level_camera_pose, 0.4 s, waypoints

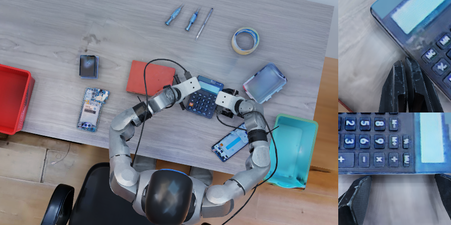R 192 1483 123, -52 81 26, 35 -7 93, 66. L 77 1487 163, 52 82 25, 44 -1 -90, 0. Camera 1498, 0 100 5, 100 0 0
R548871281448581526535493593066 L519872291552582525544499410000

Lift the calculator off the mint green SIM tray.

R545871281448582525535493594065 L525871289553582524542500409000
